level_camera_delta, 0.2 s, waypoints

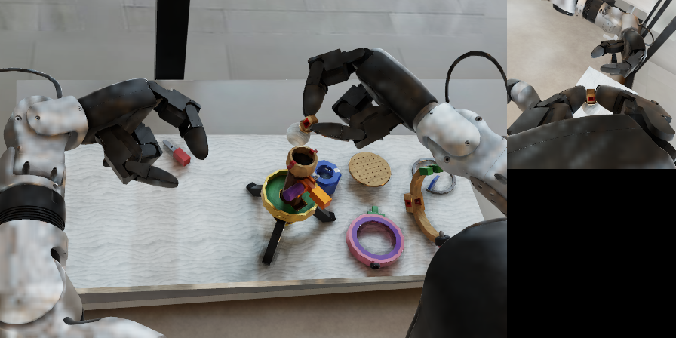R 128 495 463, -84 43 -34, -49 -30 82, 9, tips -18 91 121, -16 107 113, -53 60 56. L 3 543 428, 78 36 -52, 58 -9 81, 36, tips 3 60 128, 3 103 132, 42 40 58. Camera 780, 11 78 62, 99 -14 0

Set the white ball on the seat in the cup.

R510506517480510488491t500500500i500500500m500500500 L500500500500500500506t500501500i500499500
